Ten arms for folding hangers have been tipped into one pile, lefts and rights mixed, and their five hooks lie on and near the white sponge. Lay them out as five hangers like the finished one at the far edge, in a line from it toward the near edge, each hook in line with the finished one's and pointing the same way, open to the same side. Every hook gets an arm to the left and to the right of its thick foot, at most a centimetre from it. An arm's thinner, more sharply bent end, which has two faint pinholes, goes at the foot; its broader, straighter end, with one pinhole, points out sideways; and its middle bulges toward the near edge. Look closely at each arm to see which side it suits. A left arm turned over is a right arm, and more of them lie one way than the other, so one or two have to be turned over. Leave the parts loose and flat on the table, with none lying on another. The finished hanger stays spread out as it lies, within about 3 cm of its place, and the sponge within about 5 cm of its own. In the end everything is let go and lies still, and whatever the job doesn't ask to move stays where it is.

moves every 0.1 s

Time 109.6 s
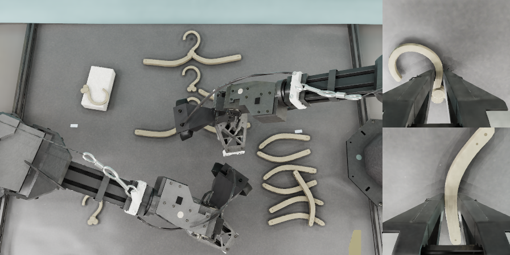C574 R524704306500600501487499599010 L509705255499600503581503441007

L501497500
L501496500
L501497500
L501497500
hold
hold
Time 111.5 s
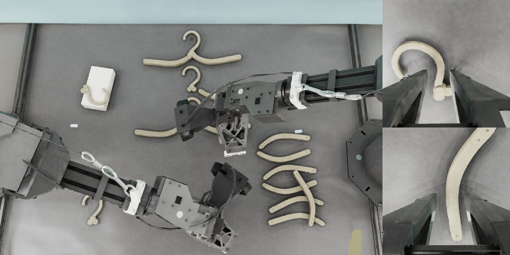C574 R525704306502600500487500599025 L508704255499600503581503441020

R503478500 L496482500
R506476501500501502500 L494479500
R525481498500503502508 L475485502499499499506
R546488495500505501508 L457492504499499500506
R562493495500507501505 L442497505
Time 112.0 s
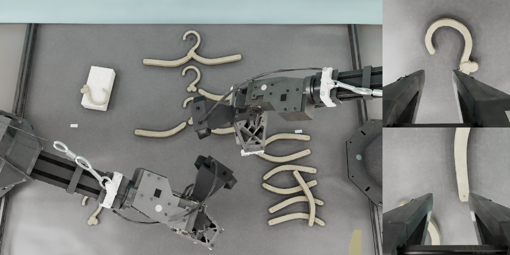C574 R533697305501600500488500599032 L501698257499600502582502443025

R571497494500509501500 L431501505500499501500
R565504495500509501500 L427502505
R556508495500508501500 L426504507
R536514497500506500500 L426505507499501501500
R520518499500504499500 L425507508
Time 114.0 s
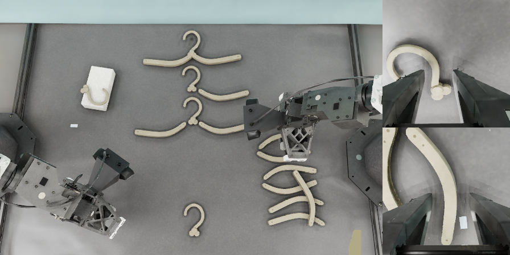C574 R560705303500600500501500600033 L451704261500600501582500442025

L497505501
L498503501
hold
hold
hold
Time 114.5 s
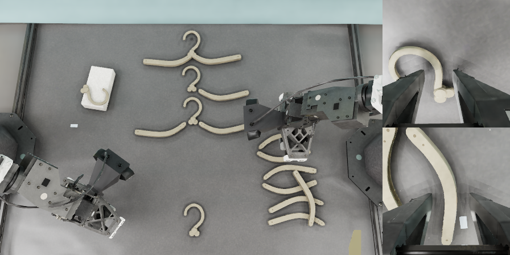C574 R560705303500600500501500600033 L450705261499600501581502442025

R499500500500500500466 L500500500500500500474
R499500500500500500466 L500500500500499500474
R499500500500500500481 L500500500500499500486
R500500500500500500490 L500500500500500500493
R500500500500500500490 L500500500500500500493
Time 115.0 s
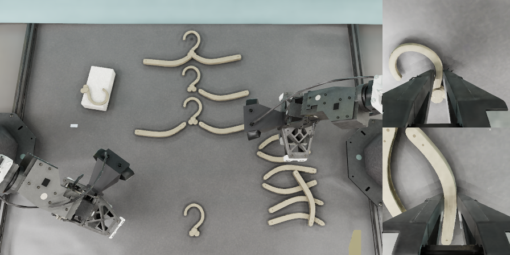C574 R560705303500600500501500600010 L450705261499600501581502442007

R500500500500500500490 L500500500500499500493
R500491500
R499482500
R494477501500504501490
R487476503501508502490
R474480507501522502490 L500492500
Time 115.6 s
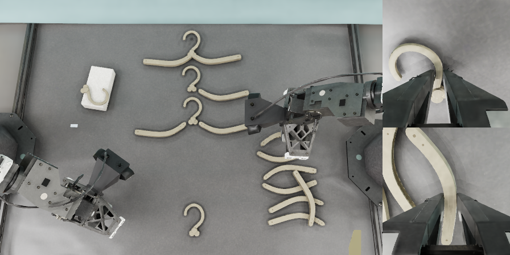C574 R560700303503600500507500600010 L450705261499600501582502442007

R463484511501533503490 L500483500
R453490513500545502490 L506478501
R447493515500551502490 L514476500
R445495516501554502490 L534479504499498497493
R445495517501555502490 L550482510499497497493
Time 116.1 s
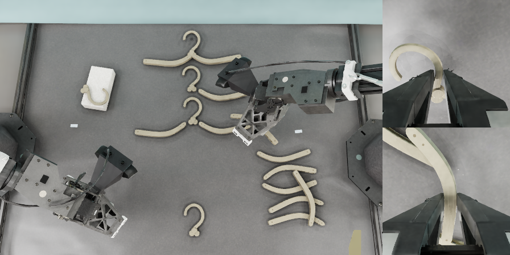C574 R541697308502600500577499563010 L454699262497600502582504442007

R444495517501555502490 L565488516499496497493
R444494518501555502490 L573492519500497498493
R444493518501555502490 L578493520
R443492518501555503490 L579494521
R444492518501555503490 L579493521500501497493
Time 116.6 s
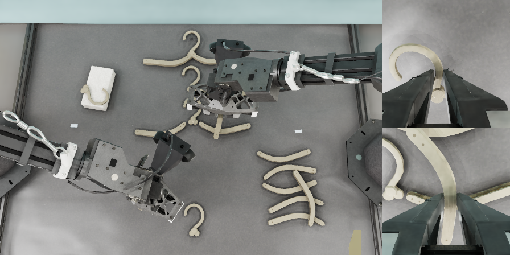C574 R520697313502600500599498486010 L480698269496600502583504445007

R444491518501555503490 L578492521500502497493
R445491518500555502490 L569493519500503497493
R444489518501555503490 L559494516500503497493
R445489518501555502490 L541497512500502496493
R445488518501554503490 L527498508499501496493
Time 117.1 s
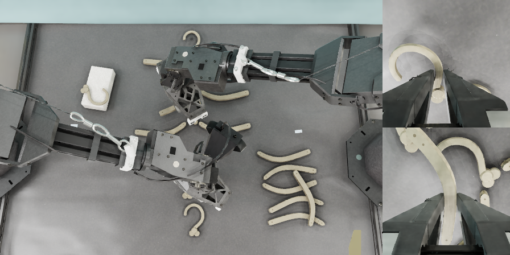C574 R494698320502600499541498409010 L506702275496600502581505441007

R453491516501546503490 L516498505499500496493
R459492514501539503490 L512497503500500496493
R472495509501524503490 L511495502500500496493
R483496506501512503490 L509493503500500496493
R489495504501505503490 L509491503500500496493
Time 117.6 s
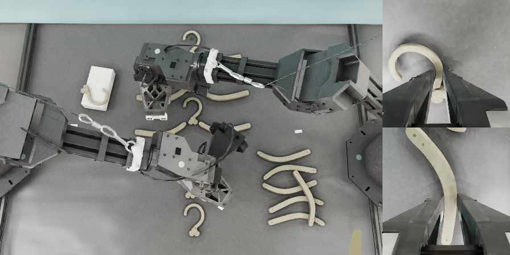C574 R482702324502600499497499400010 L507705276496600502581505441007

R492495503501502503490 L509489503500500496493
R494493503501501503490 L508490502500500497493
R493490503501500504490 L508489502499500496493
R494489502501500503490 L509488503499500496493
R495487503501500503490 L508489502500500497493
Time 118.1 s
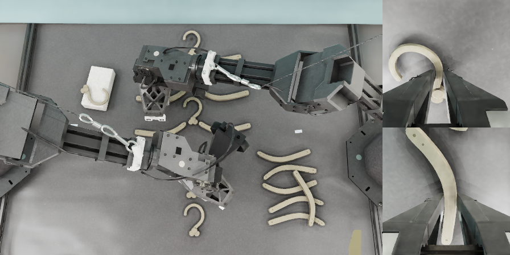C574 R482704324502600499496499400010 L508705276497600502581504441007

R495486502501500503490 L505494502
R495486501501500503490 L501501501
R495486502501500503490 L500502500
R495486502501500503490 L499502500
R496487502 L497502501
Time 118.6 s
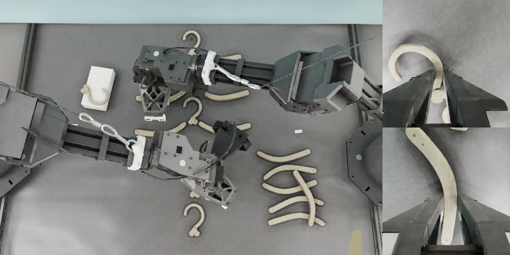C574 R482704324502600499496499400010 L509704276499600502581502441007

R496488501 L496502501
R498497501 L497501501
R501507500 L498500501
R503509499
R504507499 L500498500
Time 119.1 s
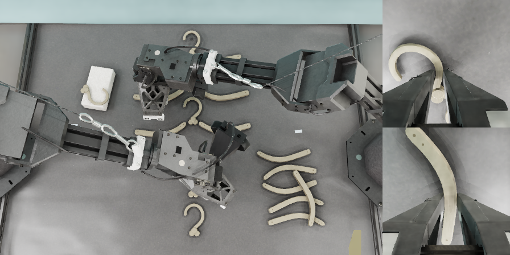C574 R480703324498600500496500400010 L508705276498600502581503441007

R504505498 L501498500
R504504499 L501498499
R504503500 L500498500
R504504498
R504503500
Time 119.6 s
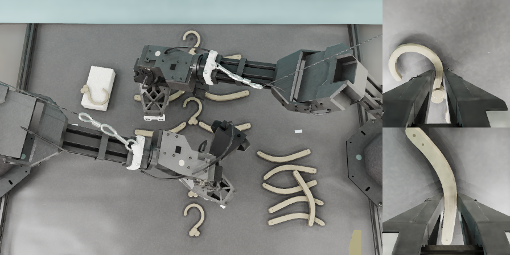C574 R481704324499600500496500400010 L508705276499600502581502441007

R502502499
R501500500
hold
hold
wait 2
R499499500500500500516 L501499500499500499514
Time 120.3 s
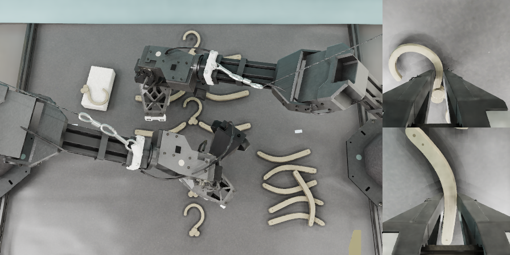C574 R481704324500600500496500400011 L508705276499600502581502441008

R500501500500500500516 L500500500500500500514
R500501500500500500513 L500500499500500500511
hold
hold
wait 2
L500493500
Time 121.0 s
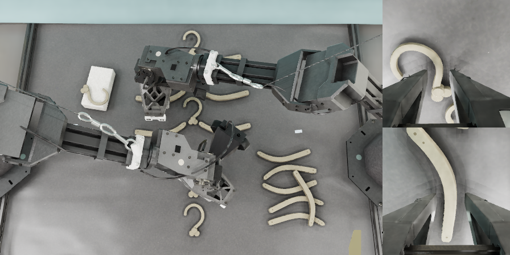C574 R481704324499600500496500400025 L508704277499600502581502441020

L500486500
L496481501500502499500
L493479501500504498500
R500491501 L473479505500512498510
R500483500 L456480508500518498510
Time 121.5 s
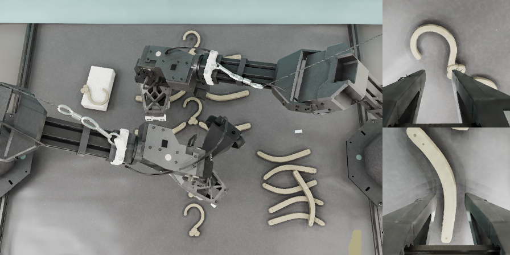C574 R482704324500600500496500400025 L504697277500600502577501436024

R503477498500496500500 L442479511500523496506
R503473496500491501500 L433481514500525496500
R512479488500478501508 L428483516501526496500
R523487481500467500508 L426485516501526496500
R532495473500456500505 L425486515502527497500
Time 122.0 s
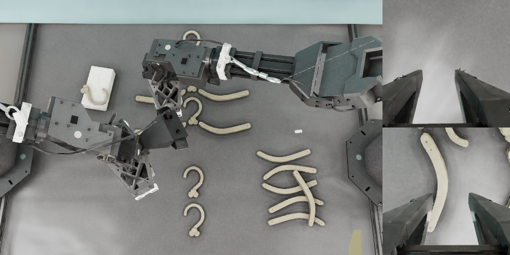C574 R487696323500600500518500402033 L477686282509600501545497411029

R535497466500450500500 L425487515502526497500
R537500463500447500500 L426488515503525497500
R538501463500446500500 L426489515503524498500
R539502465500446499500 L436492512503519499500
R540503465499446499500 L445494510503516500500
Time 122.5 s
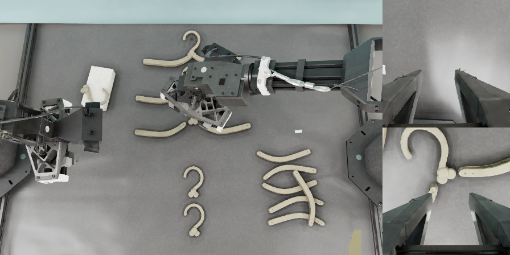C574 R507694309500600500589500455034 L444675288519598500503500400029

R541504466500445499500 L465500506502510502500
R540504465500445500500 L480504503501505503500
R540504465500445499500 L491507501500502505500
R541505466499444499500 L496508500500501505500
R541506466499443499500 L499509500500500505500
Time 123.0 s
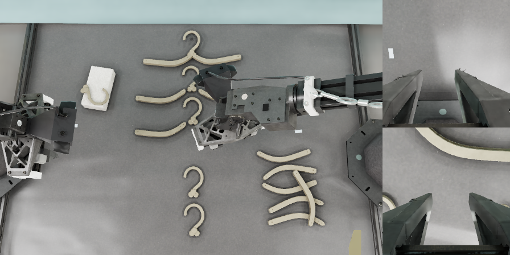C574 R525693296500600499592501540034 L437673289521598500496501400029

R542507466500443498500 L500508500500500504500
R541506466500443499500 L499509500500500504500
R542507466500441499500 L499509500500500504500
R542507467500440498500 L500507500500499504500
R542507468500440498500 L500504500
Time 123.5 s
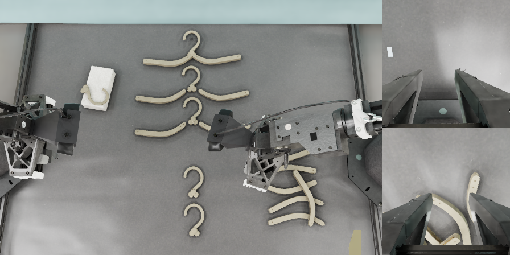C574 R542693284500600499522501597034 L436675289518598501496501400029

R543507468500439498500
R543508469500438498500
R544508468500436497500
R544508468501435497500
R544509468501434497500
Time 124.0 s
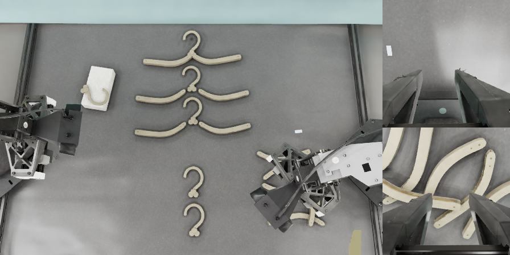C574 R559693271499600500429500570034 L436676289517599501497501400029

R543509469501432497500
R537512474501441497500
R532515479501450497500
R521518487501469497500
R513521492502483496500
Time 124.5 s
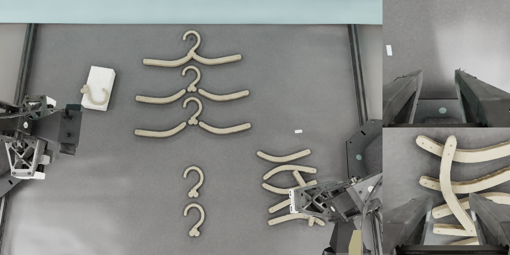C574 R570695262498600499400498501034 L436676289516599501497501400029

R507522496502493496500
R505522498502497496500
R506520500502499495500
R506517500502499495500
R506513501502499495500
